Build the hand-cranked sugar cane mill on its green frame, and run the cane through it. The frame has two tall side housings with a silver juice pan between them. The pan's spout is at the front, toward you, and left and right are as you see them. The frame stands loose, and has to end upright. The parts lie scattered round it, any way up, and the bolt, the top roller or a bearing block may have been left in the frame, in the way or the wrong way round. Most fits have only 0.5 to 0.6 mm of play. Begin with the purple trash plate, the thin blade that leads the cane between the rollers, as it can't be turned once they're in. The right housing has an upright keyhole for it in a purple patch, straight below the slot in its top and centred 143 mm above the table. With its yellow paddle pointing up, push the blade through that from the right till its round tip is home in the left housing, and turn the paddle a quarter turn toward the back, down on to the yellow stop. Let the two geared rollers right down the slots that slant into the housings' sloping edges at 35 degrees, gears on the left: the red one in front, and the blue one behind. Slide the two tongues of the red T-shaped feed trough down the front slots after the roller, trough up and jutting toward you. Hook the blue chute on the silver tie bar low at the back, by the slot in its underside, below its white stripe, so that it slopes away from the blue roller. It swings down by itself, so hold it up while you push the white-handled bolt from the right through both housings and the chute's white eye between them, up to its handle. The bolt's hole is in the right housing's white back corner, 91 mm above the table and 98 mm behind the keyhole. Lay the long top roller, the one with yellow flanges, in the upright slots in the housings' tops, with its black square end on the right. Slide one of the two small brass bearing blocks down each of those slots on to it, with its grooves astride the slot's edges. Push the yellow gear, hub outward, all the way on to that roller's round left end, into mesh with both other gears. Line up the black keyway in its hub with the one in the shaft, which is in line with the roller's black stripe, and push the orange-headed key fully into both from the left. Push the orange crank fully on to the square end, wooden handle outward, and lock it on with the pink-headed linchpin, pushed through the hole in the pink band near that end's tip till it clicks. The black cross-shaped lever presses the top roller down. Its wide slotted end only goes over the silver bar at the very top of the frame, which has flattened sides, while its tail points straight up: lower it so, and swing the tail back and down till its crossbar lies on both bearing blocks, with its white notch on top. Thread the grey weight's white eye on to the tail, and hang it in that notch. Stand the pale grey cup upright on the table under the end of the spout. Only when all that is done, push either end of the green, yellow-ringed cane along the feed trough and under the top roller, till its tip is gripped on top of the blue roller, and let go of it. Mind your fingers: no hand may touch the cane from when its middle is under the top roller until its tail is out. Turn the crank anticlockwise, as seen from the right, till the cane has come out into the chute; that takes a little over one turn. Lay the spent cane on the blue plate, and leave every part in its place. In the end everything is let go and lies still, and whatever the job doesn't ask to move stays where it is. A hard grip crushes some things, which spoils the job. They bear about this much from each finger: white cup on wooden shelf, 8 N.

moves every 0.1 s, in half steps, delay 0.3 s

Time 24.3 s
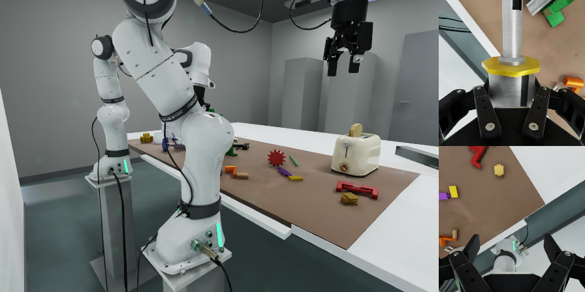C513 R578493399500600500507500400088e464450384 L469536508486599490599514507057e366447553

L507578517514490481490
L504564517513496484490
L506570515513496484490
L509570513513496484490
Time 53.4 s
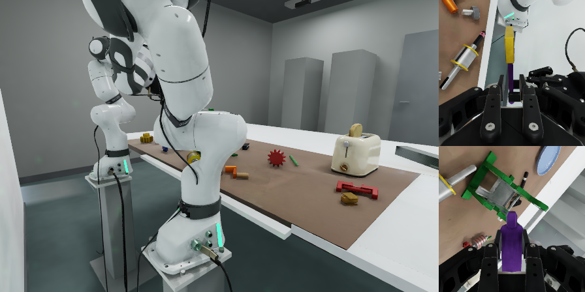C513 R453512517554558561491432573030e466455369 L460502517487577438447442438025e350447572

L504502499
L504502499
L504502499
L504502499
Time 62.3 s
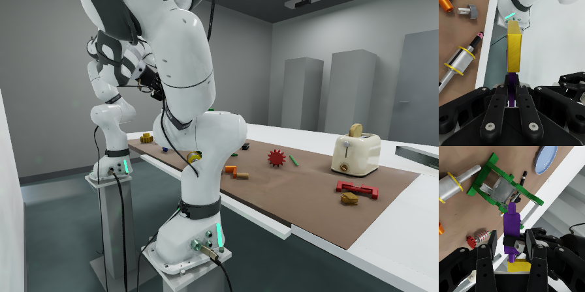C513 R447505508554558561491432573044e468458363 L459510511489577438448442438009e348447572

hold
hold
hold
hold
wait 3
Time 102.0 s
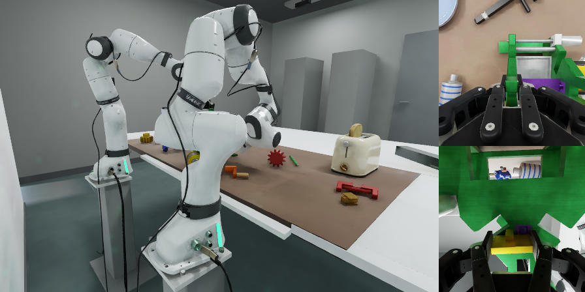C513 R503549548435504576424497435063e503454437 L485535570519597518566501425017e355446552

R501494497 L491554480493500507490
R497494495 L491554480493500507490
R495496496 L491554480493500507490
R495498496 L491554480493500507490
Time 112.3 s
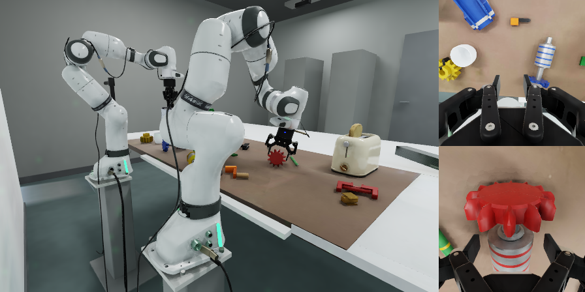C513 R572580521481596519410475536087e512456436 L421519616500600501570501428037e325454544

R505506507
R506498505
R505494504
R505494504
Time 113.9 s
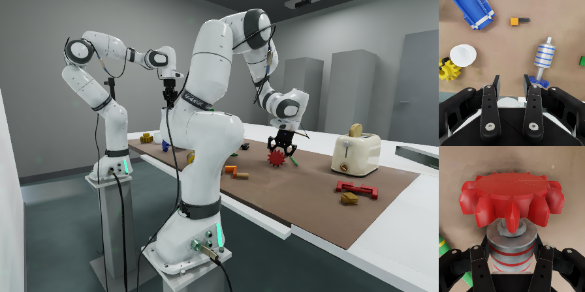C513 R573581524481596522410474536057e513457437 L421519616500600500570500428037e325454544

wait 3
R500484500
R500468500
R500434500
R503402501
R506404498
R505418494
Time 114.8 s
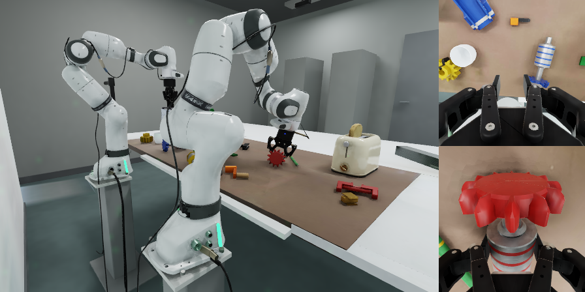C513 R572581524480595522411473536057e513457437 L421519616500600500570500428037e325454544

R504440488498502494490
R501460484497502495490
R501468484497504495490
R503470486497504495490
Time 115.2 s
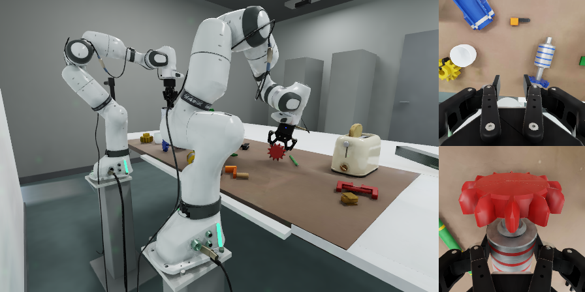C513 R573574525478595523411471534057e512456435 L421519616500600500570500428037e325454544

R500470490
R497476492
R494484495
R494496495
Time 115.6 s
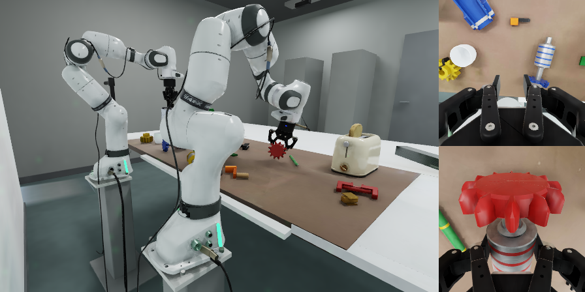C513 R573571524480595522410473535057e511455434 L421519616500600500570500428037e325454544

R495506496
R499508498
R503508501
R505504504
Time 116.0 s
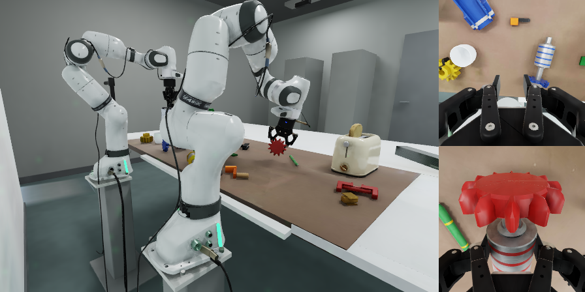C513 R573568524481596522410474536057e510453432 L421519616500600500570500428037e325454544

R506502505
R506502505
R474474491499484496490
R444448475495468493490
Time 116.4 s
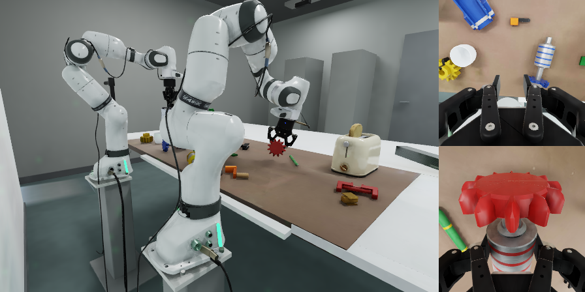C513 R572569523480596522410474536057e509453431 L422519616500600500570500428037e325454544

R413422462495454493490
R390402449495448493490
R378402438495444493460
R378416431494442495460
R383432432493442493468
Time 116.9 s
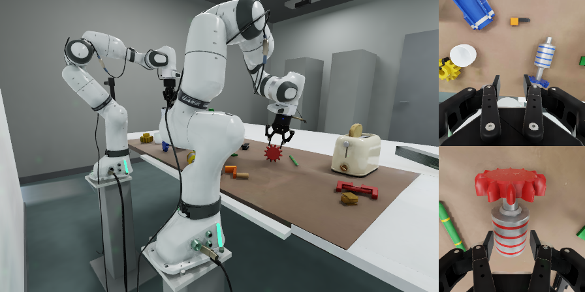C513 R569564522482597518406478527054e507452429 L422520616500600500570500428037e326454544

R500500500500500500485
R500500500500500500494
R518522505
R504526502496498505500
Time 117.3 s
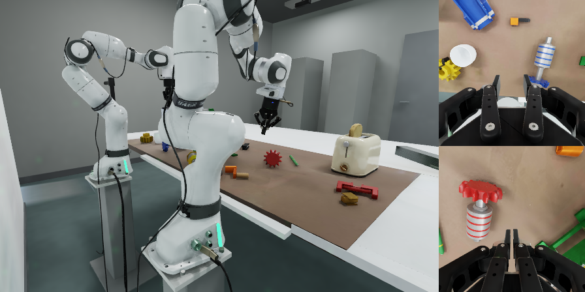C513 R552545515483598511401483501004e496446415 L422520616500600500570500428037e326454544

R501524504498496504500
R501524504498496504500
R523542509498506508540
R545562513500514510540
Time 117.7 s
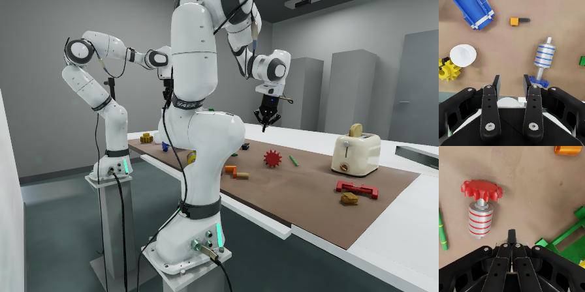C513 R553544515485598513401484503000e495446412 L422520616500600500570500428037e326454544

R566576518502522513540
R577582524504528517540
R579580526504528517540
R573572528503524515540
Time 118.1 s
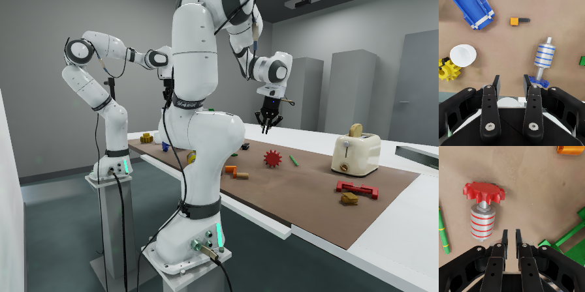C513 R554546515484598512402483505014e496446414 L422520616500600500570500428037e326454544

R558560528503520512535
R536554528504512509522
R518550526504508509509
R506546523505504507500
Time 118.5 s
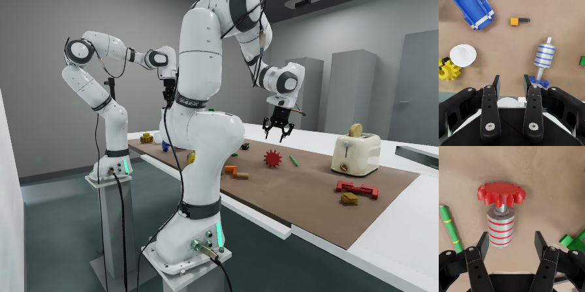C513 R566557516480597516405477520072e503449422 L422520616500600500570500428037e326454544

R504542519505502507500
R502536518503502505500
R500534517503502505500
R500534517503500505500
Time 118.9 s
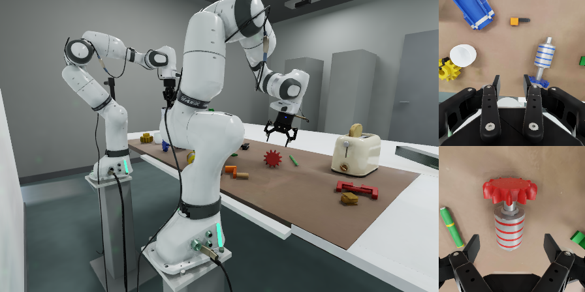C513 R569562517479596517406475524088e506451427 L422520616500600500570500428037e326454544

R500536517503500505500
R498536518503500505500
R498530518505500504500
R497524517505500504500
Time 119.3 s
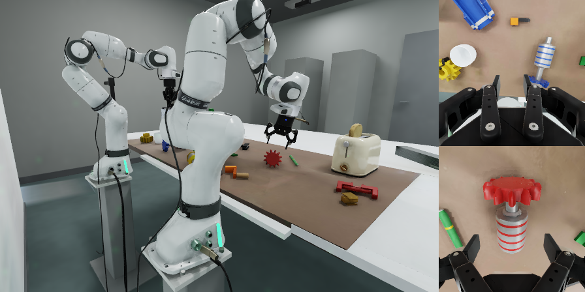C513 R570565518479596517407475525088e508452428 L422520616500600500570500428037e326454544

R497518517505500504500
R496516515
R495516513
R495516513
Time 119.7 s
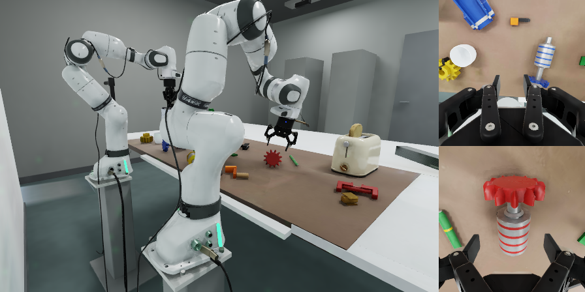C513 R570567518479596518407475526088e508452429 L422520616500600500570500428037e326454544

R498516511
R500512507
R502508503
hold
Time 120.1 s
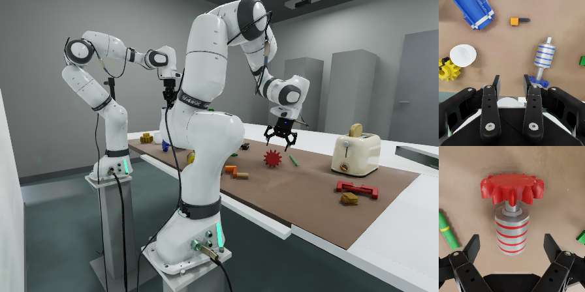C513 R569568520478596519407473525088e509452430 L422520616500600500570500428037e326454544

R503496501
R503494501
R500496500
hold
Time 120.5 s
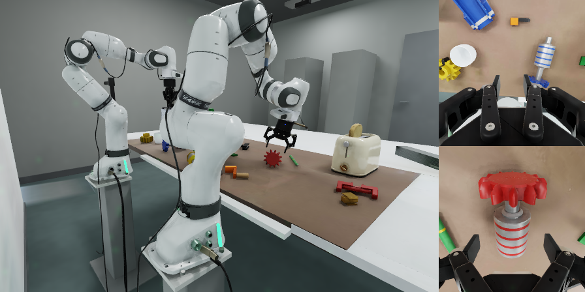C513 R569570520477595519407473525088e509453431 L422520616500600500570500428037e326454544

R496498498
R496498498
R498498497
R498498497
R498498497
R498498497
R498498497
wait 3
R493518500
R488534501499500498500
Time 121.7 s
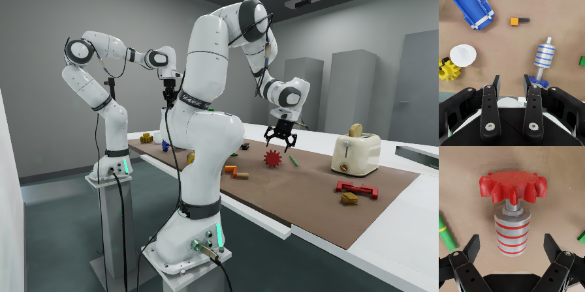C513 R569570520477595519407472525088e509453431 L422519616500600500570500428037e326454544

R485546503
R486548505499502496500
R490548507
R493544507
R494538509
R496534508
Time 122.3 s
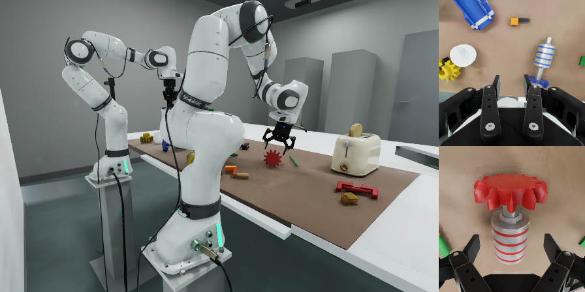C513 R568573520477595519407472525088e510454432 L422519616500600500570500428037e326454544

R496532508
R496532508
R496532508
R496526508
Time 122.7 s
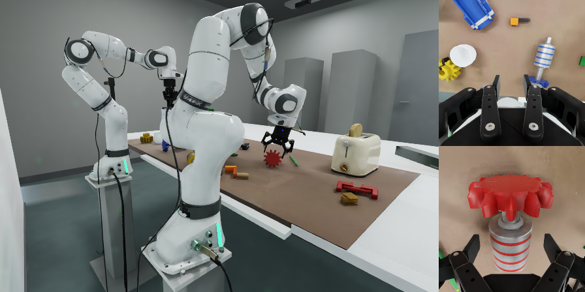C513 R567577521477596518407473526088e510454434 L422519616500600500570500428037e326454544

R497522507
R499516506
R499514506
R501514504
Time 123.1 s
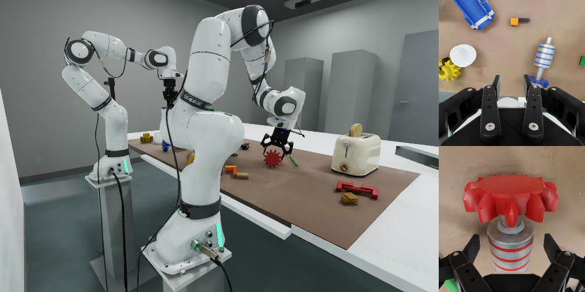C513 R566580521477596518407473526088e511455435 L422519616500600500570500428037e326454544

R501514504
R499512503
R498510501
R500504500
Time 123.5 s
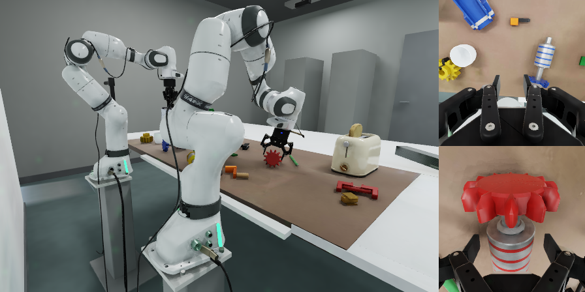C513 R566580522478596519407473526088e511455435 L422519616500600500570500428037e326454544

hold
R503498498
R503498498
hold
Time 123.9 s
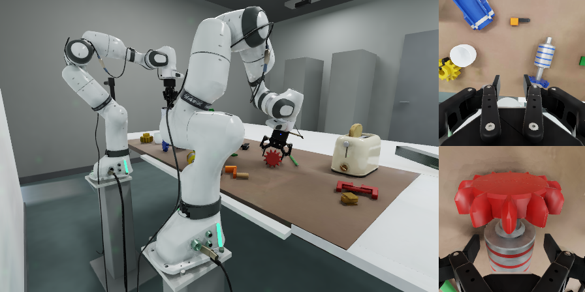C513 R566582522479596519407474526088e511455436 L422519616500600500570500428037e326454544

hold
hold
hold
R498498501500500500460
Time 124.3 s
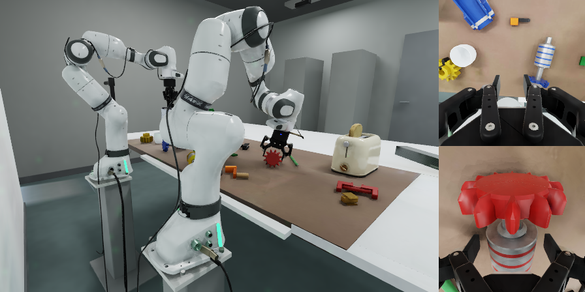C513 R566582522479596519407474526088e511456436 L422519616500600500570500428037e326454544

R500498500500500500460
R500498500500500500460
R500498500500500500460
R500498500500500500460
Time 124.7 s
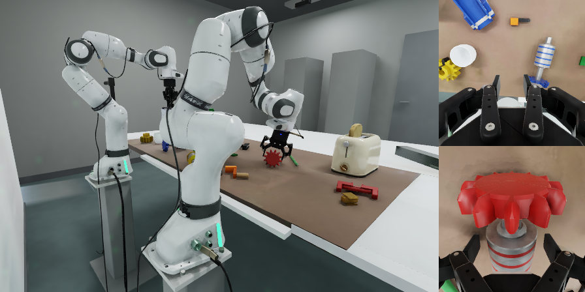C513 R566582522479596519407474526087e511455436 L422519616500600500570500428037e326454544

R500498500500500500460
R500498500500500500460
hold
hold
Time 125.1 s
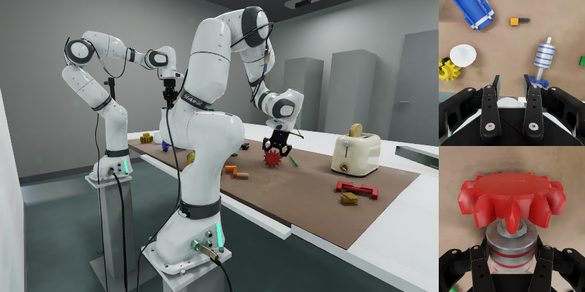C513 R566582522479596519407474526057e511455436 L422519616500600500570500428037e326454544

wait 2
R500482500
R500464500
R500432500
R500398500
R500402500
R502420499
R501448494
R503470493
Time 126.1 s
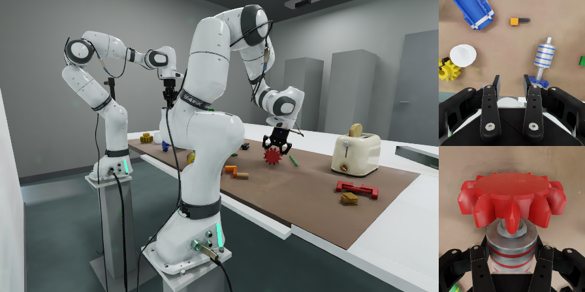C513 R566577522478595520407473525057e510455434 L422519616500600500570500428037e326454544

R503482493
R503484493
R502482496
R502482499
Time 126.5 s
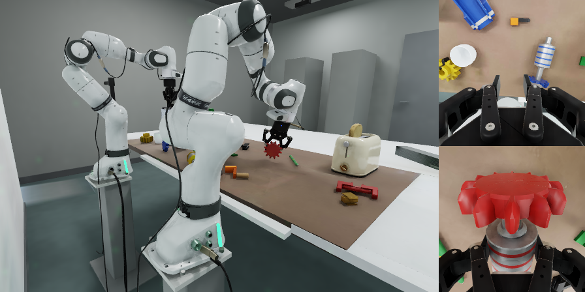C513 R566571523478595521407473525057e508453431 L422519616500600500570500428037e326454544

R501484502
R501490502
hold
hold
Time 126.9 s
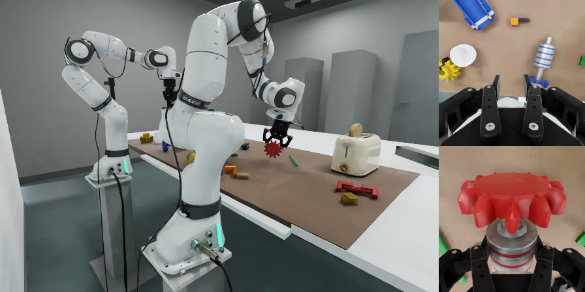C513 R566570522479596519407474526057e508452431 L422519616500600500570500428037e326454544

R503504501
R503504501
R482476478499484498490
R463448457497468495490
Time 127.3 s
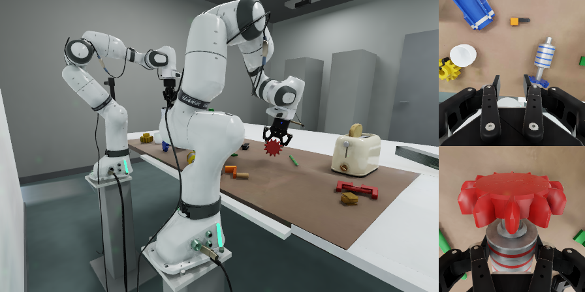C513 R566569522479596519407474526057e507452430 L422519616500600500570500428037e326454544

R446420440497454492490
R434400429499446491490
R428396423499444491490
R423402420499444491490
R425412426500442490490
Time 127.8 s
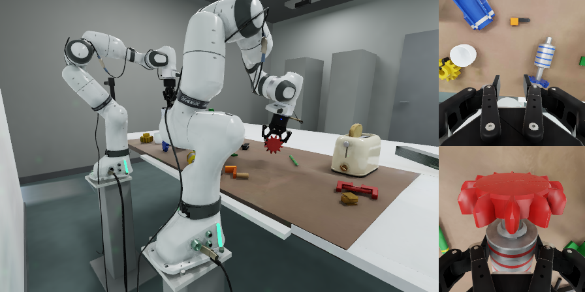C513 R563563517479597512404477514057e505450426 L422519616500600500570500428037e326454544

R426422432500442490490
R428430441498442489490
R429436447498440489490
R432442454498440489490
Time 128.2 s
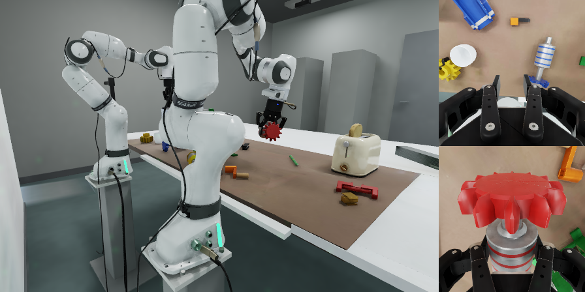C513 R554547506480598504403481488057e496446413 L422519616500600500570500428037e326454544

R436446459499440491490
R438450463497440492490
R440452466497440492490
R442454469497440492490
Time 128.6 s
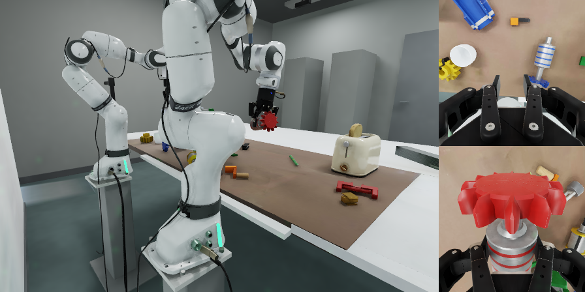C513 R544537498485599496409485462057e490445403 L422519616500600500570500428037e326454544

R442456472497440492490
R441458475495438493490
R443460476494438492490
R445462480494438492490
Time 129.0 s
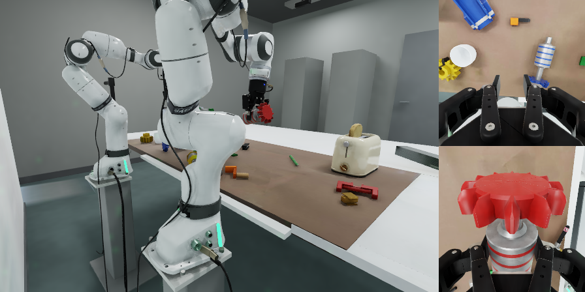C513 R537530493490599490420486442057e486445397 L422519616500600500570500428037e326454544

R445464484494438492490
R448466487493438493490
R449466489493438493490
R449468493493438493490
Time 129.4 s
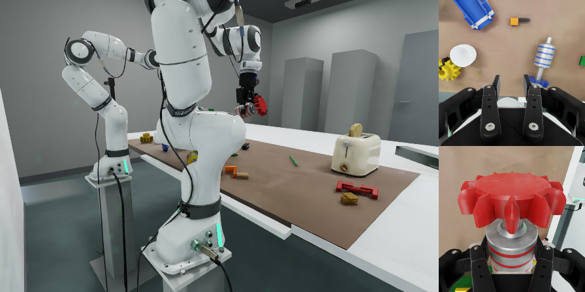C513 R529523489498599483441485421057e483446391 L422519616500600500570500428037e326454544

R452468497491438494490
R451470500491438494490
R453472503491438494490
R453474506490438492490
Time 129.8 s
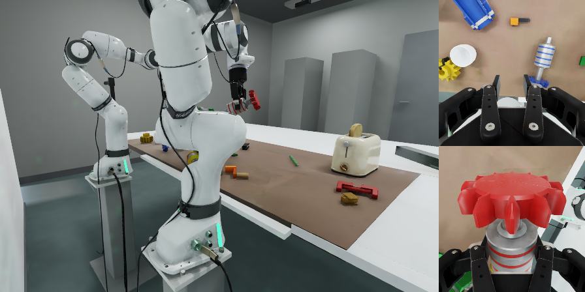C513 R521518486507598479464483408057e481446387 L422519616500600500570500428037e326454544

R454474507488438494490
R454476510488438494490
R454478515488438494490
R455482516485438493490
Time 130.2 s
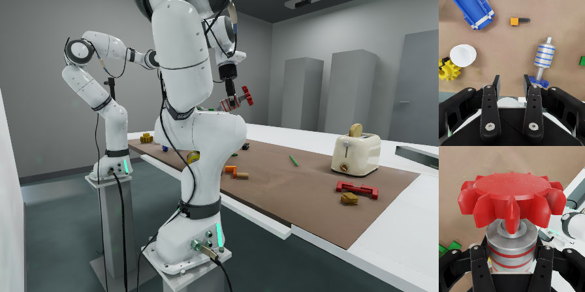C513 R514515486516596477489478403057e481447385 L422519616500600500570500428037e326454544

R456484518485438493490
R456488521484438491490
R457490525484438491490
R457494529482438491490
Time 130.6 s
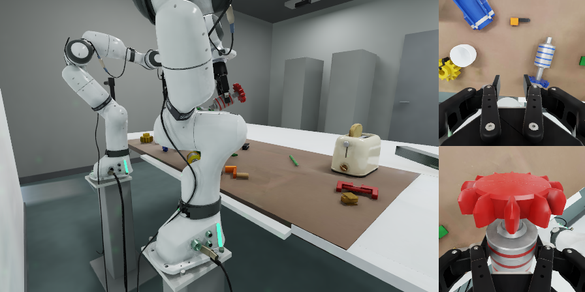C513 R509512486525594477511473404057e481447384 L422519616500600500570500428037e326454544

R457498532482438491490
R456502538480438489490
R456508542479438490490
R456512549478438489490
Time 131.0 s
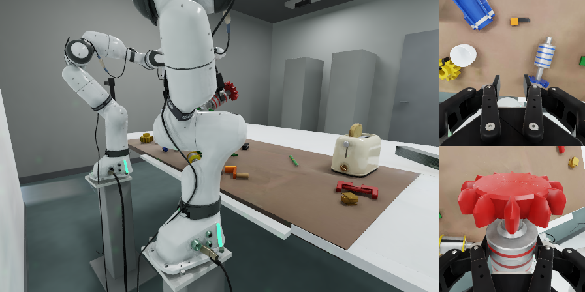C513 R502510488537591480538465414057e481447384 L422519616500600500570500428037e326454544

R457516554478440489490
R457520561478440489490
R457522564478440489490
R457524568477438487490
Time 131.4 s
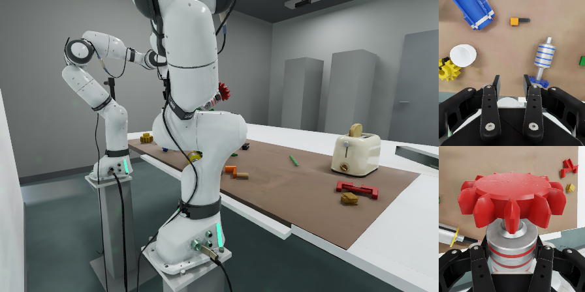C513 R496511491548586483556456430057e481447386 L422519616500600500570500428037e326454544

R455526569478438486490
R455530572477440484490
R453534573477440484490
R454538575474440484490
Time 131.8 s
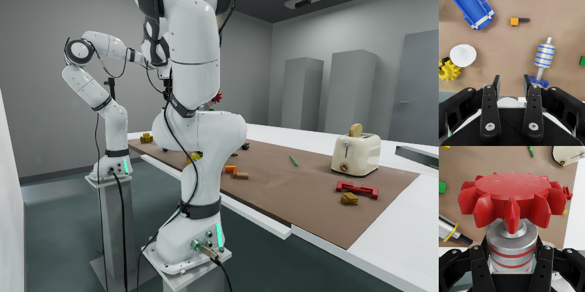C513 R492513496556582488567447448057e481446389 L422519616500600500570500428037e326454544

R454542578474442484490
R456548584475442481490
R456554588475442481490
R457560593475444481490
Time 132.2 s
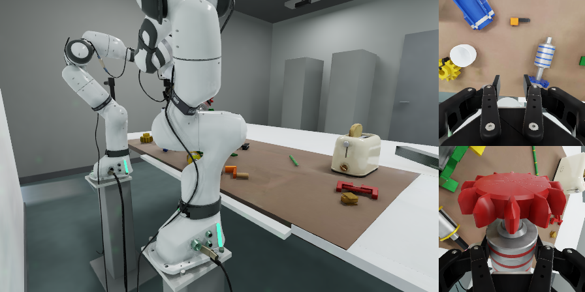C513 R486516504565576498572437471057e480445395 L422519616500600500570500428037e326454544

R458564594475446481490
R464554575478458486490
R466554577478460486490
R467556579478460486490
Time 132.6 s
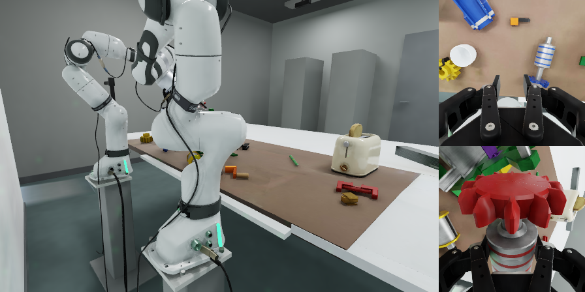C513 R481523516573568510568427497057e479445404 L422519616500600500570500428037e326454544

R468552578480462485490
R468562580480462485490
R466566584479460483490
R466566581480462485490
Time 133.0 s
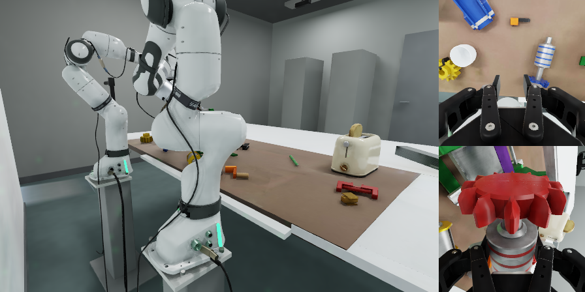C513 R478530525576562518561422513057e478446414 L422519616500600500570500428037e326454544

R472566575479466488490
R479560565480472489490
R486552558483476492490
R488542547485480493490
